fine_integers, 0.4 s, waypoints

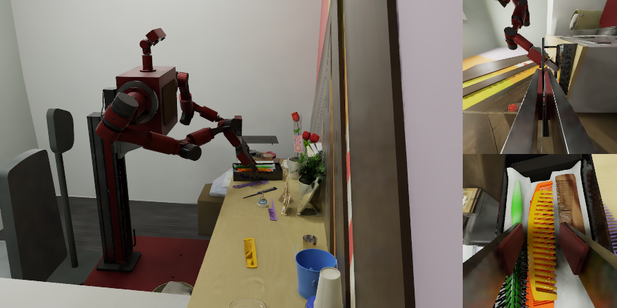R 468 234 58, 55 23 -81, 14 -97 -18, 41. L 362 502 138, 14 -99 -1, -1 1 -100, 2. Camera 564 -1837 882, -10 93 -34, 99 10 0
46759,23368,5841,-27968,-1202,-8621,4119,36231,50249,13785,-1569,21634,-21421,213

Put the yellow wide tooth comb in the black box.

46932,20448,11800,-28062,-3126,-8710,4059,36231,50249,13785,-1556,21628,-21420,0
